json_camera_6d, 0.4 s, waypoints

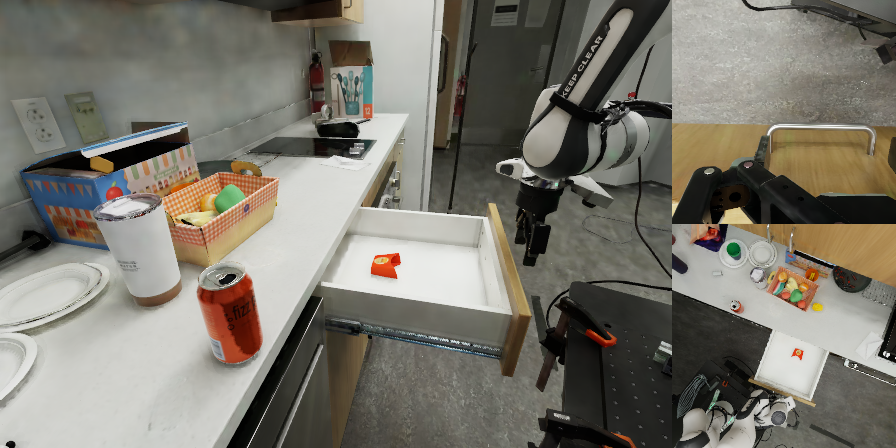R 414 67 725, 4 89 45, -28 45 -85, 88. Camera 543, -4 -89 -46
{"arm": {"position": [0.414, 0.067, 0.725], "rotation": [0.960, 0.088, -0.266, -0.277, 0.447, -0.851], "gripper": 0.088}}

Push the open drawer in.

{"arm": {"position": [0.389, 0.066, 0.730], "rotation": [0.960, 0.095, -0.263, -0.277, 0.449, -0.849], "gripper": 0.088}}
